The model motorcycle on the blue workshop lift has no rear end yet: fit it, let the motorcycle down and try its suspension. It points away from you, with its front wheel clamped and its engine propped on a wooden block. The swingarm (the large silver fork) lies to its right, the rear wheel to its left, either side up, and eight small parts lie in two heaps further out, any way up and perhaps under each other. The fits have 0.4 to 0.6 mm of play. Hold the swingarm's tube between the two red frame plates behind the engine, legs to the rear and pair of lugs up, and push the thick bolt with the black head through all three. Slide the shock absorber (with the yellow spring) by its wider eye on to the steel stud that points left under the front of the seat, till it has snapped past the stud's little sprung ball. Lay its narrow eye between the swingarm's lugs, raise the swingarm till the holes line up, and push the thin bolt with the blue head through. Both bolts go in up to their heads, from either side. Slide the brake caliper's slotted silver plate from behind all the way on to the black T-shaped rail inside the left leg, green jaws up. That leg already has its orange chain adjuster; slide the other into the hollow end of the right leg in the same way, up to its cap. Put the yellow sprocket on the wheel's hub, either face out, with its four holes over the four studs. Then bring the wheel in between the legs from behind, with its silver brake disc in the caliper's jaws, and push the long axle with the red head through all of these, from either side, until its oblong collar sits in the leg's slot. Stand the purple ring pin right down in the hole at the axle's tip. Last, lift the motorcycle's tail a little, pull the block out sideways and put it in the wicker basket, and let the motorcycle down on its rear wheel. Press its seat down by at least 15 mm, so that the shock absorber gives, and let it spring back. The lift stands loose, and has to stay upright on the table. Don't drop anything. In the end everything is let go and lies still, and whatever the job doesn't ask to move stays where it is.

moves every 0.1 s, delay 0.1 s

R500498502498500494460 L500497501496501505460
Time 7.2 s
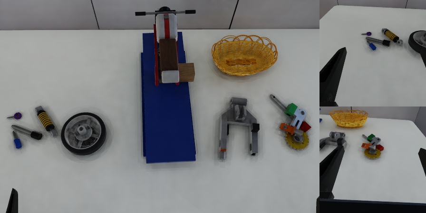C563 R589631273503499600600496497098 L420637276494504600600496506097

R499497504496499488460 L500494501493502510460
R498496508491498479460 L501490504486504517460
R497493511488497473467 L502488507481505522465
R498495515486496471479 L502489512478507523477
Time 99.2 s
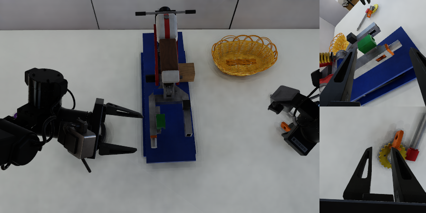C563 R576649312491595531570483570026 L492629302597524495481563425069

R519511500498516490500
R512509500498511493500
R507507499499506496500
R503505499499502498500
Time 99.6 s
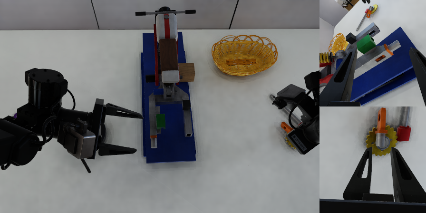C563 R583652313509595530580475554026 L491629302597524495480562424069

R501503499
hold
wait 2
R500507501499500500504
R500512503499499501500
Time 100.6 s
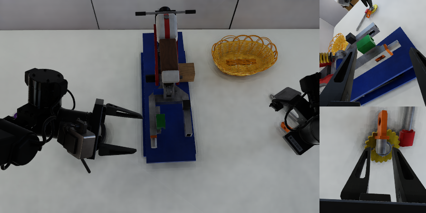C563 R584657314510595529580475554029 L491629302597524495480562424069

R501508501
R501509501
R501509501
R501506500
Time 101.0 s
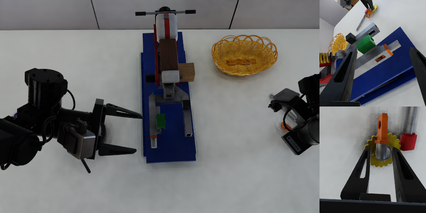C563 R584660315510595530580475554029 L491629302597524495480562424069

R500503499
R500501500
hold
R500501500500499500471
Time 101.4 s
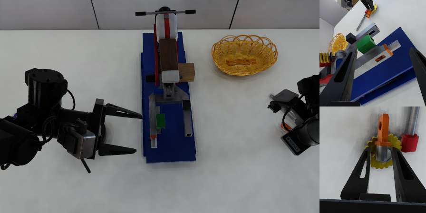C563 R584661315510595529580475554029 L491629302597524495480562424069

R500501500500499500471
R500501500500500500485
R500501499499500500488
R500501499499500500488
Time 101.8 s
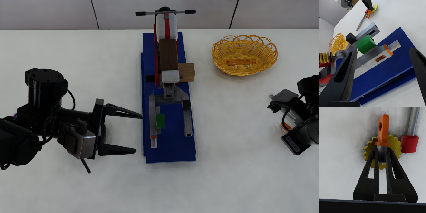C563 R584661315509595529580475555012 L491629302597524495480562424069

R500500500500500500488
hold
hold
hold
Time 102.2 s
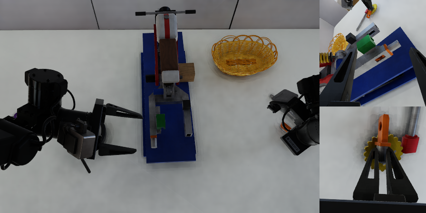C563 R584661315509595529580475555012 L491629302597524495480562424069

hold
R499491500
R498483499500502500490
R490482495500508501490
R483485492500512502490
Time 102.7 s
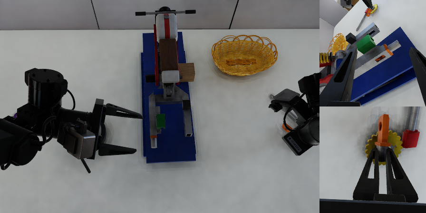C563 R584658313510596527582477552012 L491629302597524495480562424069

R475489488499513502490
R472491486499515502490
R470491486499514502490
R469491487499513501490
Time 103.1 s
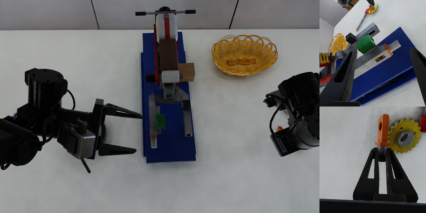C563 R576655308513597521593481531012 L491629302597524495480562424069

R466491488501513500490
R464491487501512499490
R472494490500507500490
R471494491502505499490
